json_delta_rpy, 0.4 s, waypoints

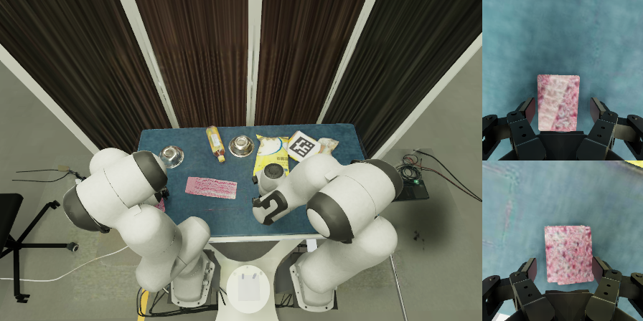R 278 -61 38, 0 0 -100, 37 -93 0, 68. L 276 446 29, 0 -1 -100, 37 -93 1, 68. Camera -133 39 1189, 48 2 -88, 3 -100 0

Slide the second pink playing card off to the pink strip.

{"right": {"position": {"x": 0.0, "y": 0.0, "z": -0.1}}, "left": {"position": {"x": -14.3, "y": -4.5, "z": 59.1}, "rotation": {"roll": -1.2, "pitch": 2.1, "yaw": -1.0}}}
